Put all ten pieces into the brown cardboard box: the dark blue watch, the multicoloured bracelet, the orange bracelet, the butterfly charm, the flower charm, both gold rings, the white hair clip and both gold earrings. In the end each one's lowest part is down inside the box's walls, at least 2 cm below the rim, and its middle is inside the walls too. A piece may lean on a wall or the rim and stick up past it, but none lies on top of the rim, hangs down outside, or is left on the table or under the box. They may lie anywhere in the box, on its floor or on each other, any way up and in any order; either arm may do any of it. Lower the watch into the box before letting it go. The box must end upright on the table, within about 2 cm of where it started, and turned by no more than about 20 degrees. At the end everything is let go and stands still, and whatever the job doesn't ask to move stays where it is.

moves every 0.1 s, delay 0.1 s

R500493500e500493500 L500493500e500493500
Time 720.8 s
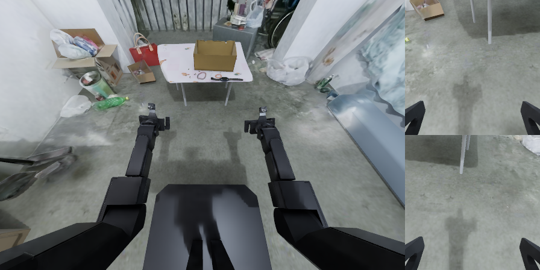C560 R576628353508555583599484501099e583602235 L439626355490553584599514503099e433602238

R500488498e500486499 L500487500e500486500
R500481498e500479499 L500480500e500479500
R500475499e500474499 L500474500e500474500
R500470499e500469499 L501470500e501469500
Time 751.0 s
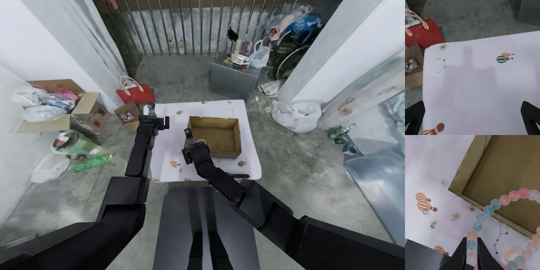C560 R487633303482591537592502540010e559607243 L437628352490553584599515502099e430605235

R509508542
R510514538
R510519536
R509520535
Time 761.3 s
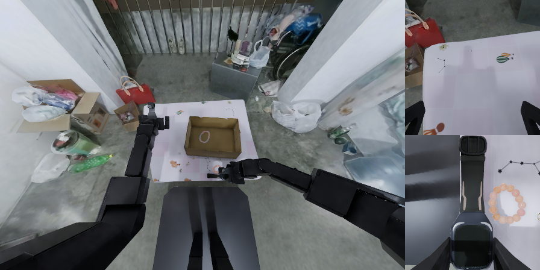C560 R531662277459591499500501600041e613583250 L437628352490553584599515502099e430605235

R500497501
hold
hold
hold
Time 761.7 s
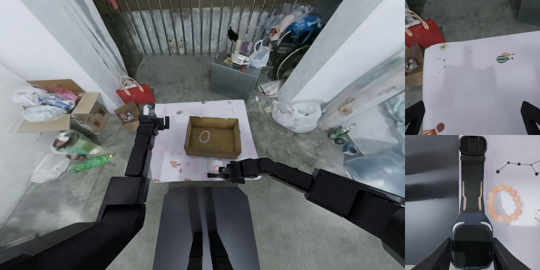C560 R531661278459591500500500600041e614582250 L437628352490553584599515502099e430605235

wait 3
R495485510500499500490
R489470519500498500490
R479456534502497502490
R474452538502497502490
R468455540502497503490
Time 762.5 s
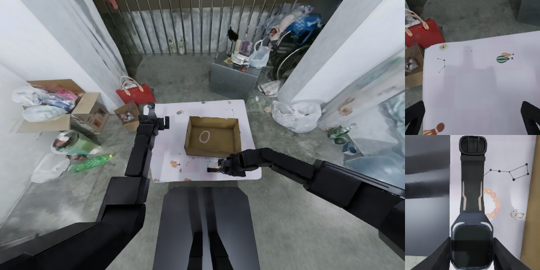C560 R530650286462592498498502600041e613580256 L437628352490553584599515502099e430605235

R463457539501496504490
R467471538501497503490
R474486539501498501490
R481498535498499499490
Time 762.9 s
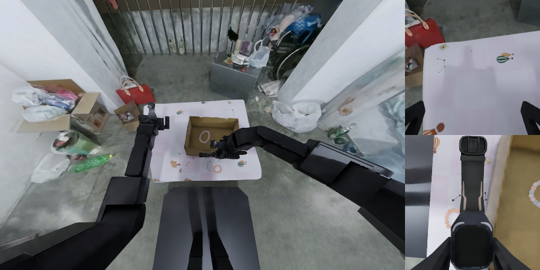C560 R519634300458591498492499600041e607577268 L437628352490553584599515502099e430605235

R487502523
R487508524499499500490
R486516524498498500490
R483519534498499498490
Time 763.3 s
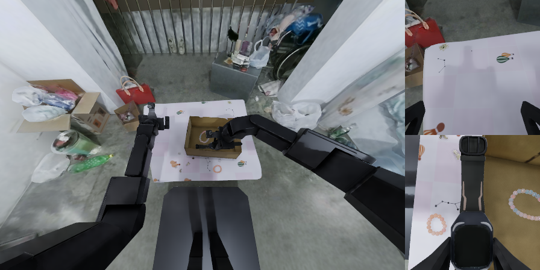C560 R515634311458590497490499600041e601576276 L437628352490553584599515502099e430605235

R487512524
R492522517498499498490
R495534513498497499490
R494542516497499498490e468505513
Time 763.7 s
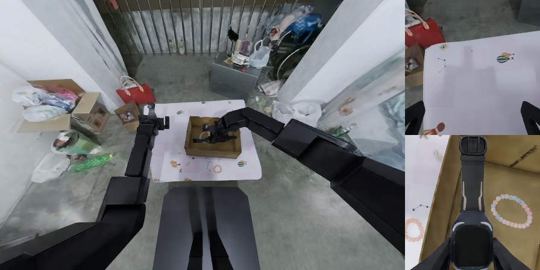C560 R511639321457590497487498599041e593575283 L437628352490553584599515502099e430605235

R494528511498500498490e475504509
R496528505497501499490
R499533503498499499490
R501538501497499497490
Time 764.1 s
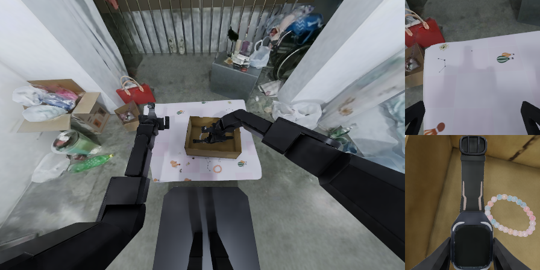C560 R511650326457590496486498599041e586576287 L437628352490553584599515502099e430605235

R499532499498499498490
R499525499
R499521498
R499518497
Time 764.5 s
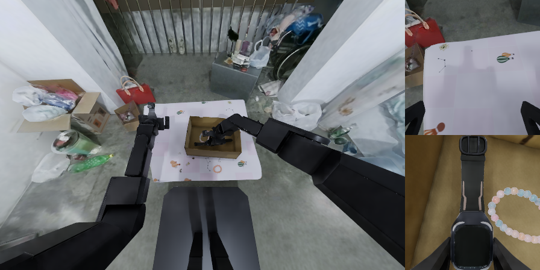C560 R512660326457590495485499599041e580576289 L437628352490553584599515502099e430605235

R497515497498499498490
R497513497
R496511498
R497511498
